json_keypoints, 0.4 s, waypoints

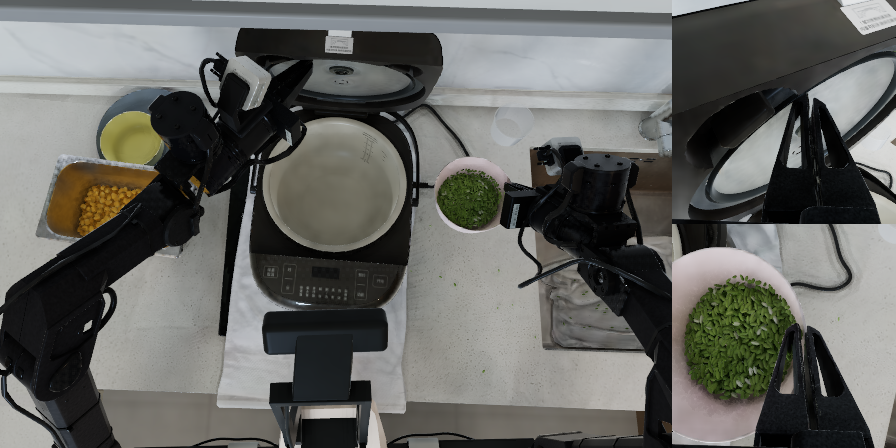R 382 -277 252, 63 23 -74, 11 -97 -21, 3. L 497 22 399, 75 -66 -4, -66 -75 1, 0. Camera 136 -10 993, 26 -1 -97, -2 -100 0
{"right": {"points": [305.7, -304.9, 340.9, 380.5, -265.7, 254.9, 383.1, -287.8, 250.1]}, "left": {"points": [407.0, 101.3, 403.8, 490.6, 14.8, 399.3, 503.8, 29.9, 399.2]}}

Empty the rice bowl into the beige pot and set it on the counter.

{"right": {"points": [305.9, -302.9, 343.5, 381.8, -264.5, 258.4, 384.3, -283.9, 254.2]}, "left": {"points": [406.9, 101.3, 403.9, 490.6, 14.9, 399.4, 503.8, 29.9, 399.3]}}
